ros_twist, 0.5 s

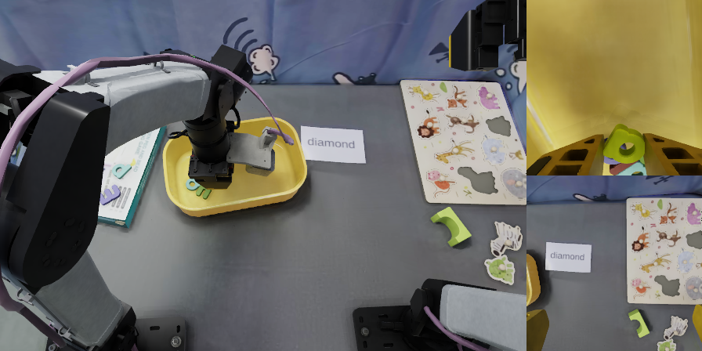R 273 -272 310, 47 0 -88, -1 -100 0, 94. L 271 77 35, -1 -6 -100, -100 7 1, 25. Camera -25 33 625, 44 -5 -90, -5 -100 3

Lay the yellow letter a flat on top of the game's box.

right_twist: {linear: {x: 0.000, y: 0.000, z: 0.000}, angular: {x: 0.00, y: 0.00, z: 0.00}}
right_gripper: {position: 0.094}
left_twist: {linear: {x: 0.045, y: 0.096, z: 0.069}, angular: {x: 0.00, y: 0.00, z: 0.20}}
left_gripper: {position: 0.014}
